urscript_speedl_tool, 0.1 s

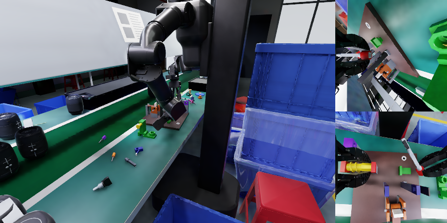R 64 421 1199, 7 96 -28, -94 16 31, 24. L 1 433 1020, -13 42 90, -69 -69 23, 26. Camera 533, 0 38 92, 100 0 0

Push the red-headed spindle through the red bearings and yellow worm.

speedl(in_tool([0.000, 0.000, 0.000, 0.00, 0.00, 0.00]), a=5) # right
rq_move(255) # right
speedl(in_tool([0.101, -0.010, -0.044, 0.05, 1.01, -0.43]), a=5) # left
rq_move(255) # left
